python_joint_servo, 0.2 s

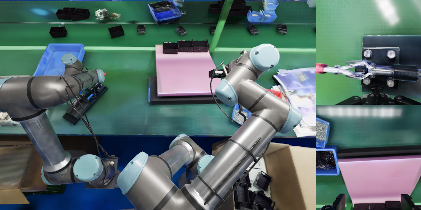R joints 45 -127 111 -95 -69 -41, 375 -333 424, 48 3 -88, -1 100 3, 87. L joints 95 -62 105 -144 -97 -56, 620 439 40, 19 -11 -98, -85 48 -21, 0. Camera -122 -46 1039, 49 1 -87, 1 -100 0
right.servo_j([0.787, -2.213, 1.943, -1.650, -1.206, -0.714])
right.gripper.move(0.087)
left.servo_j([1.665, -1.074, 1.834, -2.511, -1.692, -0.970])
left.gripper.move(0.000)

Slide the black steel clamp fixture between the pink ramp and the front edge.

left.servo_j([1.607, -1.116, 1.893, -2.531, -1.685, -1.026])
